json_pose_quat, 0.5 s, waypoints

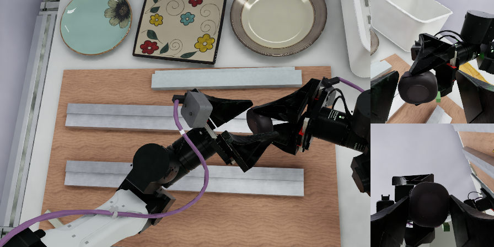R 354 -32 170, 37 91 -18, -45 1 -89, 55. L 345 -20 208, 59 -80 11, -77 -51 38, 83. Camera 148 -3 841, 28 16 -95, 5 -99 -15
{"right": {"position": [0.354, -0.032, 0.170], "rotation": [0.641, -0.704, 0.305, 0.014], "gripper": 0.055}, "left": {"position": [0.345, -0.020, 0.208], "rotation": [0.461, 0.642, -0.178, 0.587], "gripper": 0.083}}

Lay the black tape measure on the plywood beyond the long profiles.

{"right": {"rotation": [0.641, -0.704, 0.304, 0.013], "gripper": 0.037}, "left": {"position": [0.350, -0.020, 0.186], "rotation": [0.446, 0.665, -0.175, 0.573], "gripper": 0.082}}
